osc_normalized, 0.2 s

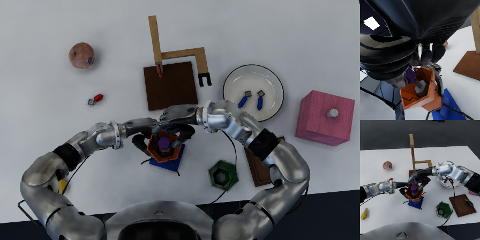R 221 -3 176, -61 34 -72, -47 -88 -2, 25, tips -12 -77 136, -11 -114 134, 0 -77 86, 15 -79 83, 27 -83 74. L 225 7 89, -64 -59 -50, 67 -74 0, 53, tips -4 64 136, -6 131 132, 6 81 79, 21 83 75, 35 84 71. Camera 69 -38 956, 26 0 -97, -1 -100 0

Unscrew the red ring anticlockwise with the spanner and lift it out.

[0.006, 0.004, -0.003, -0.003, -0.005, 0.296, 0.67, 0.000, 0.000, 0.000, 0.000, 0.000, 0.000, 0.000, 0.000, 0.000, 0.000, 0.000, 0.000, 0.000, 0.000, 0.000, -0.001, 0.000, -0.009, 0.008, 0.001, 0.000, 0.04, 0.000, 0.000, 0.000, 0.000, 0.000, 0.000, 0.000, 0.000, 0.000, 0.000, 0.000, 0.000, 0.000, 0.000, 0.000]
